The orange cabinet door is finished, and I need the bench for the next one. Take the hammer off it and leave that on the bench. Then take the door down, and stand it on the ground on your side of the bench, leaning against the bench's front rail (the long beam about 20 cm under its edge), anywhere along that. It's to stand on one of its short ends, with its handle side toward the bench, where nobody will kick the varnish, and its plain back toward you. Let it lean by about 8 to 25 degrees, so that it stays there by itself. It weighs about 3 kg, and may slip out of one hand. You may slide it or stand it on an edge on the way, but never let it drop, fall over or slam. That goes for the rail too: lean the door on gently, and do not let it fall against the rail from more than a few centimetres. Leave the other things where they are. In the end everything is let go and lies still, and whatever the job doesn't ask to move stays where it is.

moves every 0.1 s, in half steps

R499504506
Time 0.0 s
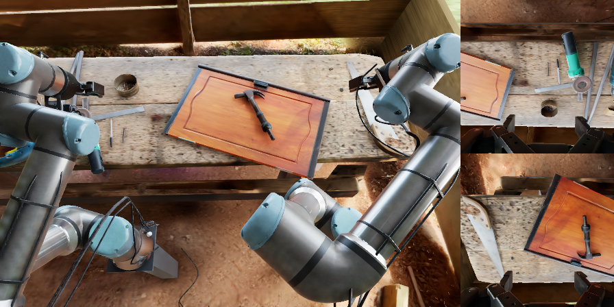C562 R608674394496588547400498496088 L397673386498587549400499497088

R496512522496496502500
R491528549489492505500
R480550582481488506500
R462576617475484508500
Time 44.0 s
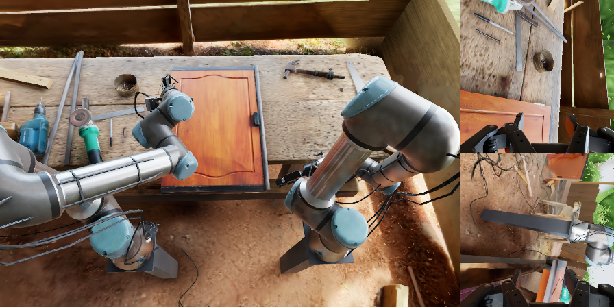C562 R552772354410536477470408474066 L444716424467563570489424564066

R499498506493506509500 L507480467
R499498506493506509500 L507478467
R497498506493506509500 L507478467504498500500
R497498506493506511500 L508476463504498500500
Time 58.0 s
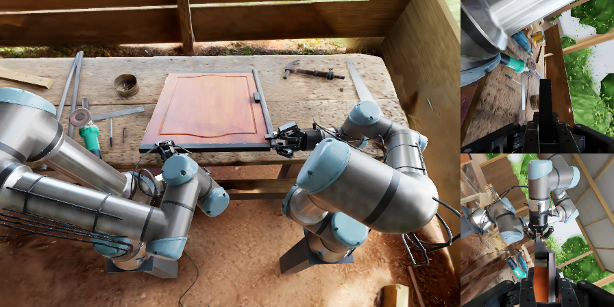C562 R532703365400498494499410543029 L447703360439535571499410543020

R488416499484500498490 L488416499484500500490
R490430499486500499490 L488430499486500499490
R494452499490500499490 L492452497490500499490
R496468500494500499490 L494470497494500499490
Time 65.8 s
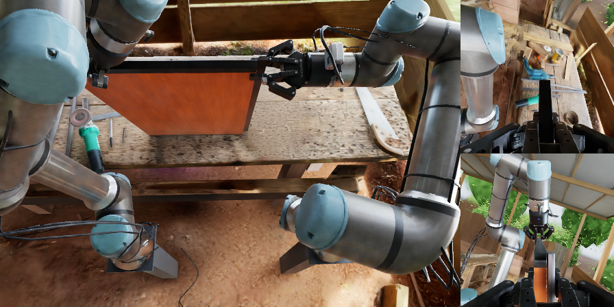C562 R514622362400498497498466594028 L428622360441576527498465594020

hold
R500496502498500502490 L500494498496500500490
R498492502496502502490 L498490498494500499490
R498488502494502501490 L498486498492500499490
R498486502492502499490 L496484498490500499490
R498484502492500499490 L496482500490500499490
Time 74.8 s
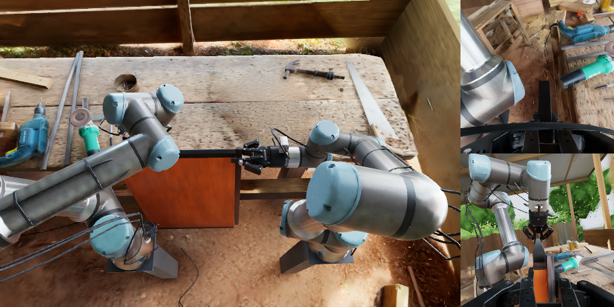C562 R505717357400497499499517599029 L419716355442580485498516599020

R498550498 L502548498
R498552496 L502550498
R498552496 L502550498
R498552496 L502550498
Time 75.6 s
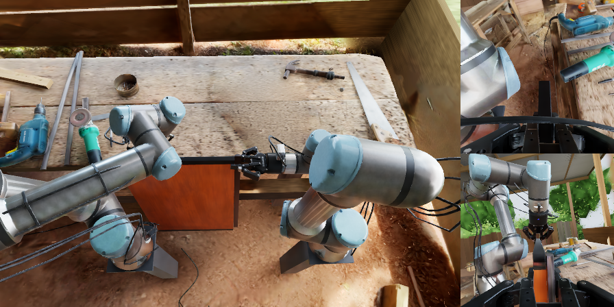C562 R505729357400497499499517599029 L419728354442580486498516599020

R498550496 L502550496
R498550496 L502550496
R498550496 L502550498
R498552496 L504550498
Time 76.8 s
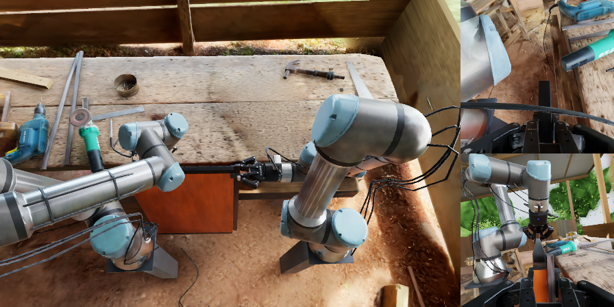C562 R505747356400497499499516599029 L418746353442580486498516599020

R499550494 L505550494
R499550492 L505550494
R499550492 L505550494
R499550492 L505550492
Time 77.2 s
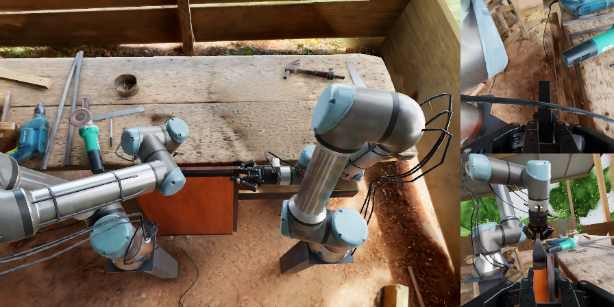C562 R505753355400497499499516599029 L418752353442580486498516599020

R501550490 L505548492
R501550488 L505548490
R501550488 L505548490
R501550486 L505548488
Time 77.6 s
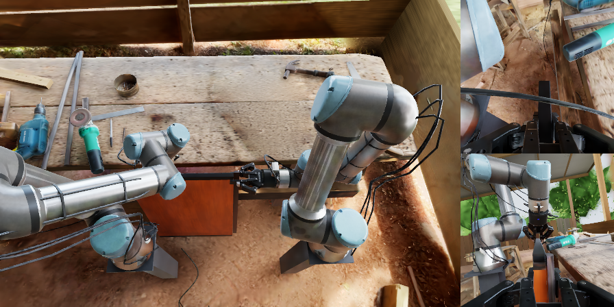C562 R505759355400497499499516599029 L418757352442580486498516599020

R499548486 L505550488
R499548486 L505550488
R499548486 L505548488
R499548486 L505548488
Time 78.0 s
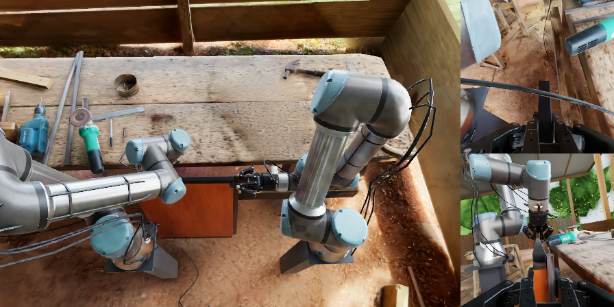C562 R505765353400497499499516599029 L418763351442580486498516599020

R499548486 L505548488
R500548484 L505548486
R500548484 L505548486
R500548484 L505548486
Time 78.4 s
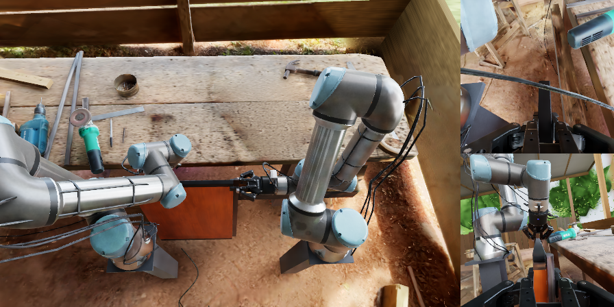C562 R505770352400497499499516599029 L418769349442580486498516599020

R500548484 L505548486
R500548484 L505548486
R500546484 L505548486
R500546484 L507548487
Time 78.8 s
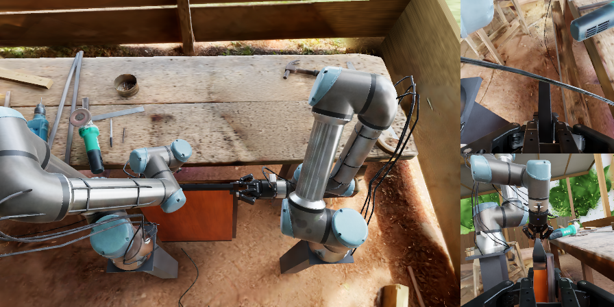C562 R505776350400497499499516599029 L418775348442580486498516599020

R502546484 L507548487
R502548484 L507548487
R500548484 L507550487
R500548484 L505550486
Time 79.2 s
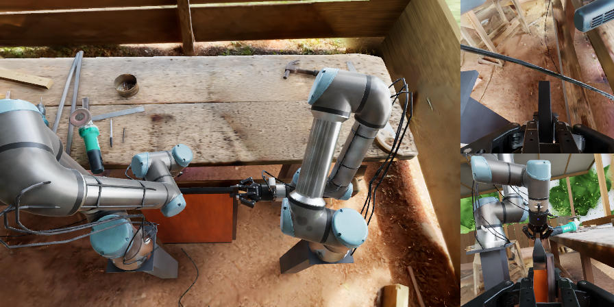C562 R505782349400497499499516599029 L418780346442580485498516599020

R500548484 L505550486
R500548484 L505550486
R500548484 L507548487
R499548486 L507548489
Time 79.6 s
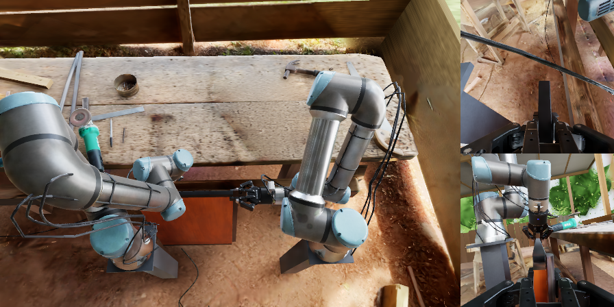C562 R505788347400497499499516599029 L418786345442580485498516599020

R499548486 L507548489
R499548488 L507548491
R499546488 L507548491
R501546488 L507548491
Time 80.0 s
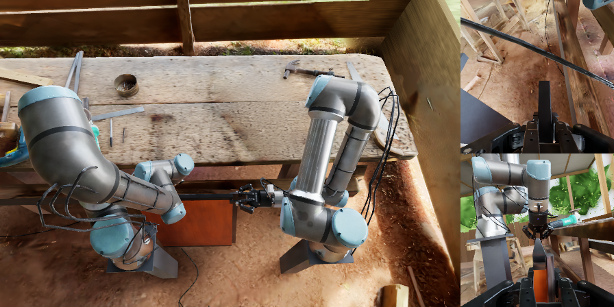C562 R505794346400497499499516599029 L418792344442580486498516599020

R501542490 L507546491
R501540490 L507542493
R499536490 L507538493
R499532490 L507536493
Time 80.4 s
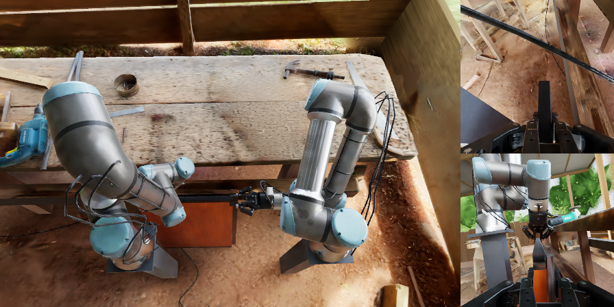C562 R505799346400497499499516599029 L418797343442580486498516599020

R499530492 L507532495
R499526492 L507528495
R501524494 L506526497
R501522494 L506524497
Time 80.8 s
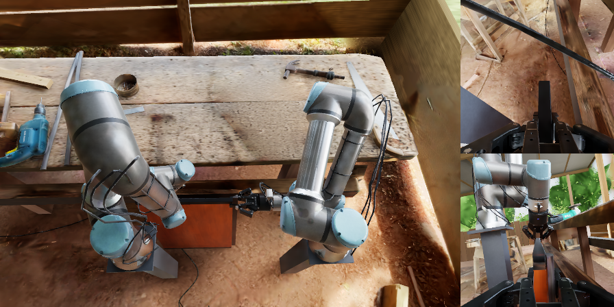C562 R505802345400498499499516599029 L418800342442580486498516599020

R501520494 L506522497
R501518494 L506520497
R499516494 L506518497
R498514496 L506516499
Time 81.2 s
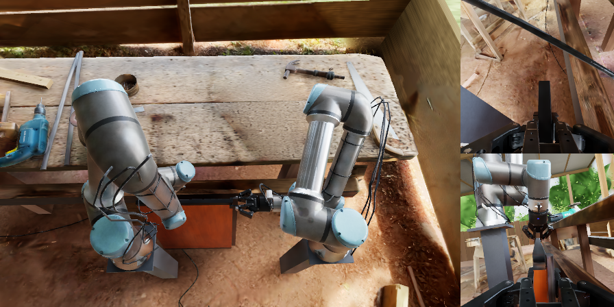C562 R505804345400497499499516599029 L419803342442580486498516599020

R498512496 L506516499
R498510496 L506514499
R498510496 L506512499
R500508496 L506512499
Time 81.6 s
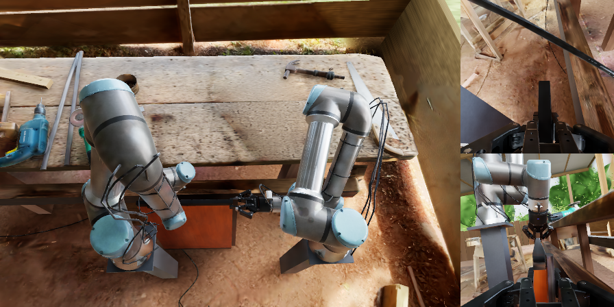C562 R505806345400498499499516599029 L418804342442580485498516599020

R500508496 L506512499
R500508496 L506510499
R500506496 L506510499
R498506496 L506510499
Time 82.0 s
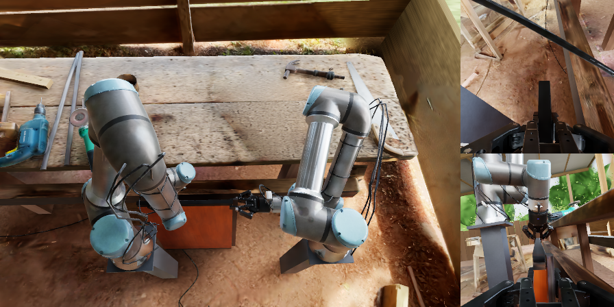C562 R505807345400498499499516599029 L419805342442580486498516599020

R498506496 L506510499
R498506496 L506510499
R499508494 L506510499
R499508494 L506510499
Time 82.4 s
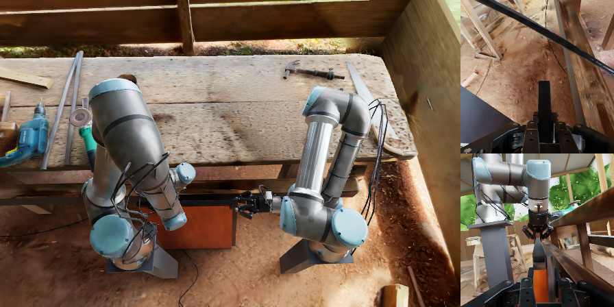C562 R505808345400498499499516599029 L418806342442580485498516599020

R499506494 L506510499
R498504496 L506508499
R500502496 L506506499
R500500496 L506504499
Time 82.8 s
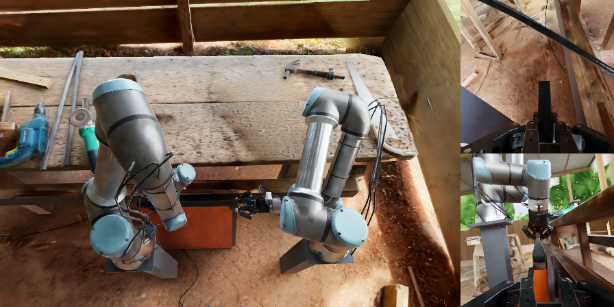C562 R505809344400498499499516599029 L418807342442580485498516599020

R500500496 L506502499
R500500496 L506502499
R498500496 L506502499
R498500496 L506502499
R498498496 L506502499
R498500496 L506504499
R498500496 L506504499
R498502496 L506506499
R500502496 L506506499
R500502496 L506506499
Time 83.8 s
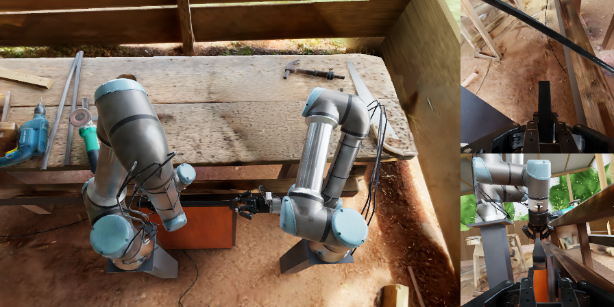C562 R505809344400498499499516599029 L418807342442580485498516599020

R500504496 L506506501
R500504496 L506506501
R498504496 L506506501
R498504496 L506506499
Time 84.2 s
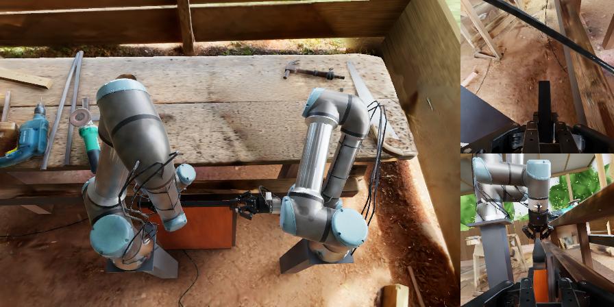C562 R505810344400498499499516599029 L419808342442580486498516599020

R498502496 L506506499
R498502496 L506506499
R498502496 L506506499
R498504496 L506508501
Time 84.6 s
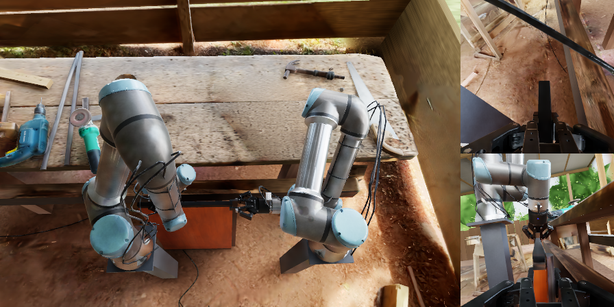C562 R505810344400498499499516599029 L418808341442580485498516599020

R500504496 L506508501
R500504496 L506508501
R500504496 L506506501
R500500500 L500500500
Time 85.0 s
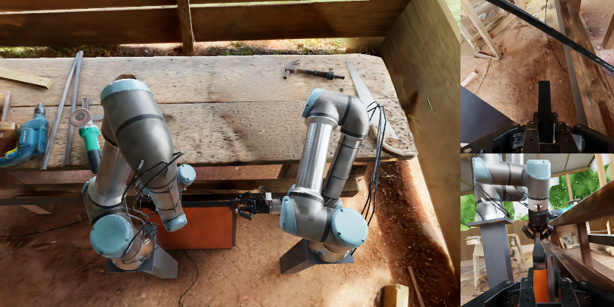C562 R505810344400497499499517599029 L419809342442580486498516599020

hold
R502498500 L500498500
hold
hold
L498498498500500502540
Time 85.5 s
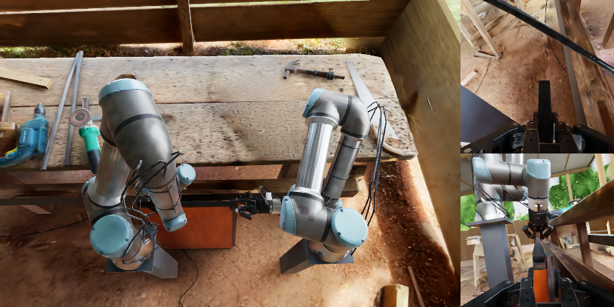C562 R505811345400497499499517599029 L419808342442581486498516599020

L498498498500500502540
L498490500500500502540
L498482502500500502540
R500500504 L501474506500500500540
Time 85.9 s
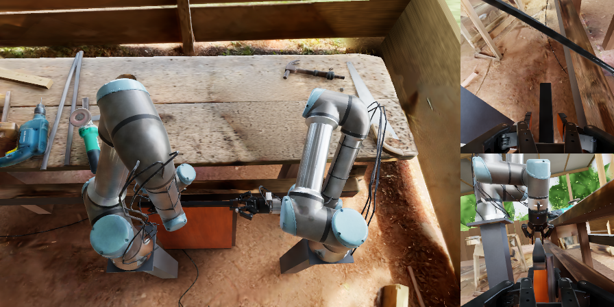C562 R505810345400497499499517599029 L418807342442580485498516599050

R499500510500500498490 L503468508500500500534
R498502520498500496490 L503464508500500500519
R499502528499500494490 L505462509500500498516
R498504536499500492490 L505460507500500498512
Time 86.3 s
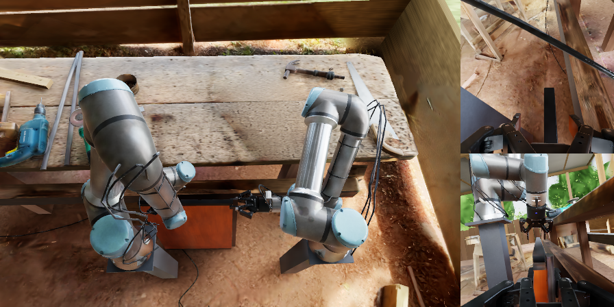C562 R505811346400499499499517598029 L418803342442580485498516599074

R498504540499498492490 L506458505
R498506542497498492490 L506458503
R498506542497498494490 L506460501
R500506536499500494490 L506468501
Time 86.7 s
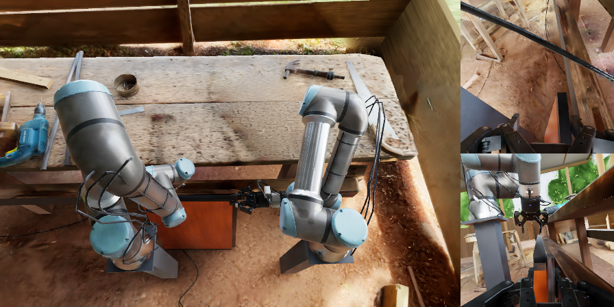C562 R505811351400502498499519598028 L419798343442580485498516599076

R501504534 L506472499
R499504530 L508474499
R499504530498500498490 L508474499
R500504524 L508480499
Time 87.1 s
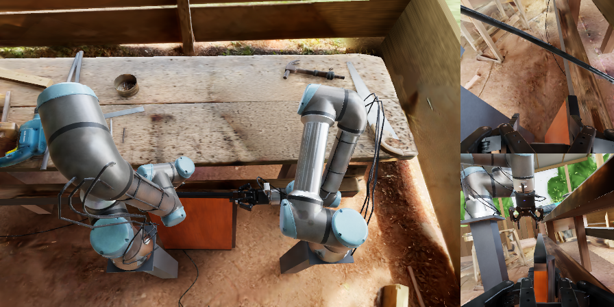C562 R505812355400503498499519598028 L419795342442580485498516599076

R500504524 L506482497
R500504522 L506482497
R500504522 L507482495
R500504520 L509482495
